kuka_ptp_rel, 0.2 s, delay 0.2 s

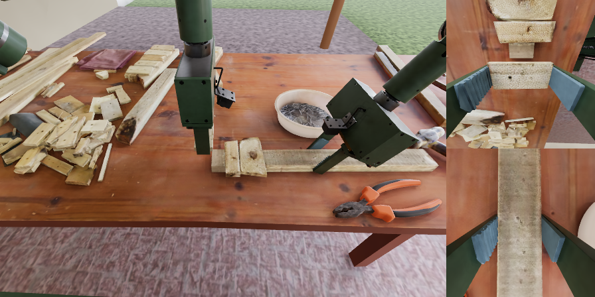R joints 40 58 -32 -104 137 55 -41, 448 -183 16, -1 43 -90, 100 4 1, 48. L joints -30 90 -11 -87 -120 101 -6, 440 52 84, -1 0 -100, -100 -4 1, 71. Torso joints 390. Base. Head 2 45. Camera 139 4 351, 70 3 -71, 4 -100 0

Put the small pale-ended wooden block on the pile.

R: GRIP(2.7)
L: PTP_REL {A1 1.16, A2 -6.41, A3 -0.14, A4 -2.64, A5 0.38, A6 1.97, A7 2.80}
L: GRIP(30.4)
